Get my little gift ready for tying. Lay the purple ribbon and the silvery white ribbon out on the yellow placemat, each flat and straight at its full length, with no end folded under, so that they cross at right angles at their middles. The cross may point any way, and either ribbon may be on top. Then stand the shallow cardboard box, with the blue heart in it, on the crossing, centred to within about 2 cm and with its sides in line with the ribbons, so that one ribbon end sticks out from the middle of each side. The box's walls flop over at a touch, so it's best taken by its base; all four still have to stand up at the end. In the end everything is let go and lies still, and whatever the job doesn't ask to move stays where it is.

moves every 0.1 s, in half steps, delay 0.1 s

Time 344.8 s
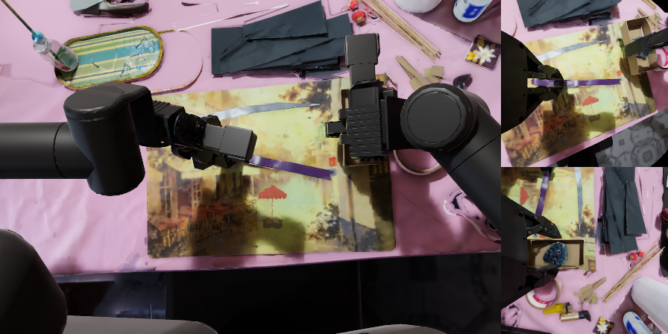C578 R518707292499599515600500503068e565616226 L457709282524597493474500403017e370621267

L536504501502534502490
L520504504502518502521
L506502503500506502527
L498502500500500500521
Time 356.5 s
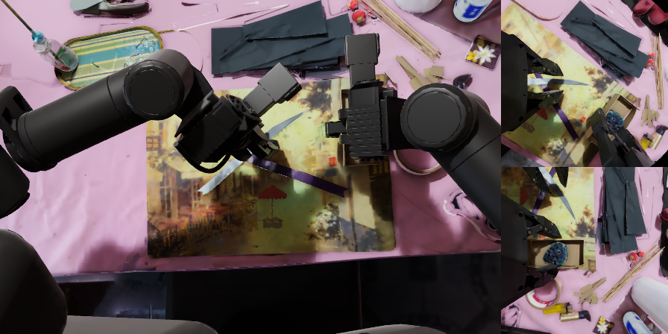C578 R518707292499599515600500503068e565616226 L473706290516598512563499422039e392627266

hold
L496510502
L494520503
L494516501
L498512498
L500514498e499490512
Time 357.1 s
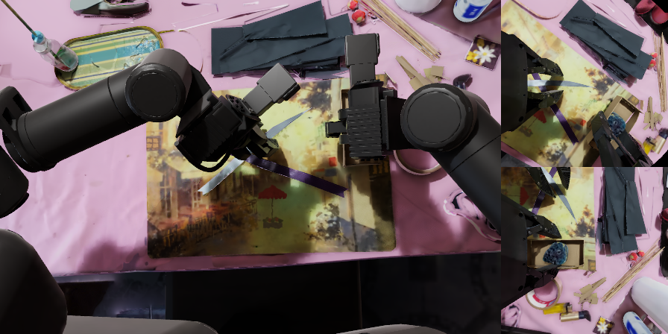C578 R518707292499599515600500503068e565616226 L472709291516598512563500422039e392627266

L500512498e499488512
L494508505
L498504502500502502471
L498502500500500502471
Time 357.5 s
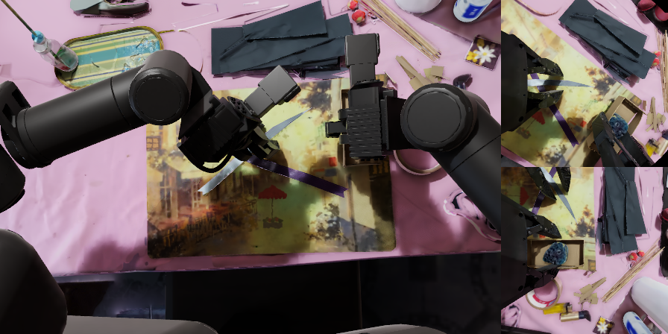C578 R518707292499599515600500503068e565616226 L472711291516598512563499422036e392626267

L502500498500500500478
L501502494498500500492
L501502494498500500495
L499502494500502500495
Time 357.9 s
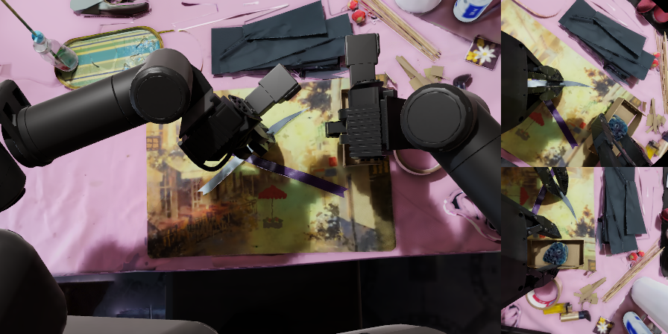C578 R518707292499599515600500503068e565616226 L472711291515598513563500422015e392625268

L499502494500502500495
L499490494498500500505
L500476496
L501478506
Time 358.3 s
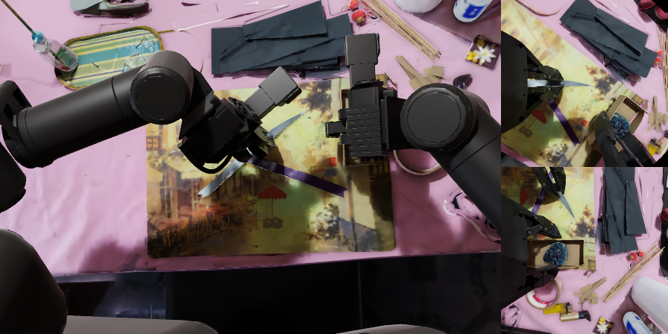C578 R518707292499599515600500503068e565616226 L472710290515598511562499422015e392626268

L501490510
L499496508
L501496508
L501496508
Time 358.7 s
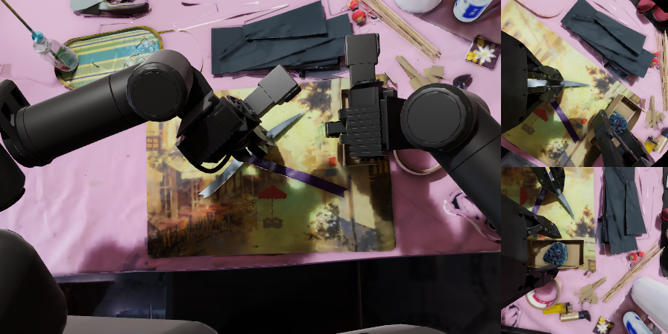C578 R518707292499599515600500503068e565616226 L472709290515598511562499422015e392625268

L501496508
L501496506
L500496504
hold
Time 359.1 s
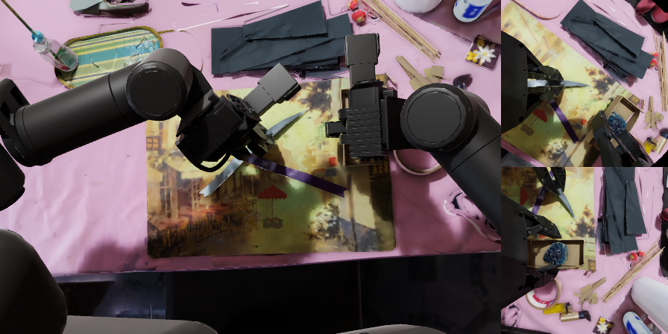C578 R518707292499599515600500503068e565616226 L472708290515598512562499422015e392625268

hold
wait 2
L505500491500490500500
L512500483500478500500
L520504472498474498500
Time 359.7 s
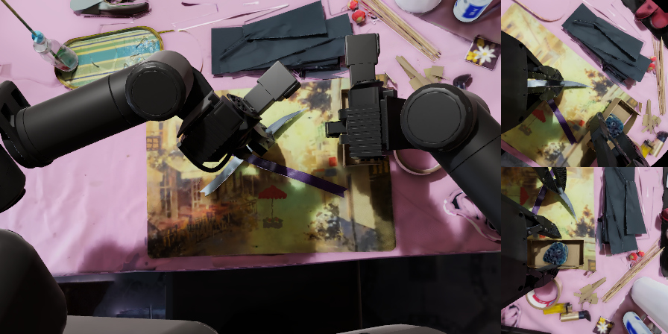C578 R518707292499599515600500503068e565616226 L473708291514598514567501425015e392626267

L524502472498474498500
L522502474500474498500
L524502474498474498500
L514502481498484498500e502502498
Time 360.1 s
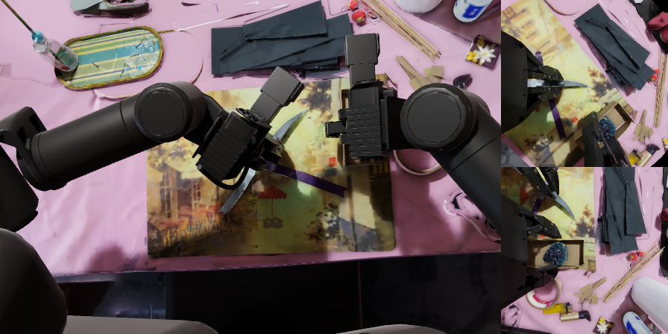C578 R518707292499599515600500503068e565616226 L476708287512598517580501440015e393631261

L515502487498486498500e501496506
L510502495502484502500
L515502487500484500500
L511502485498492498500
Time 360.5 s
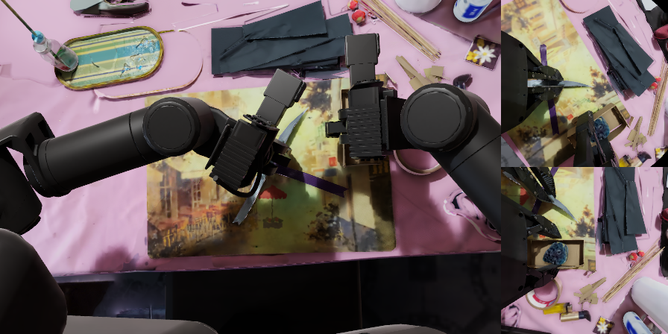C578 R518707292499599515600500503068e565616226 L479708285510598518587500450015e394632260

L511500491498492500500e503496506
L513500493500486500500e507494507
L513502493502486500500
L509502491500490500500
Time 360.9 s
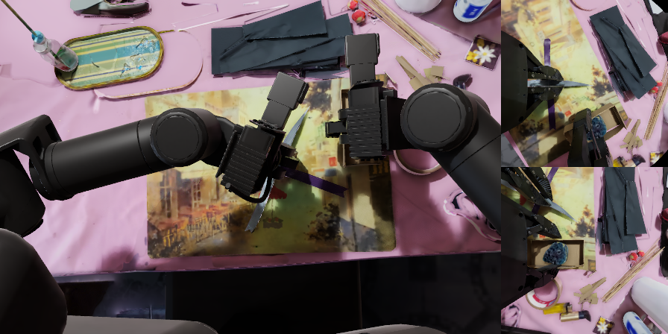C578 R518707292499599515600500503068e565616226 L481708283509598518591500458015e395632259

L507502491
L502502496e501496506
Le499496506
hold
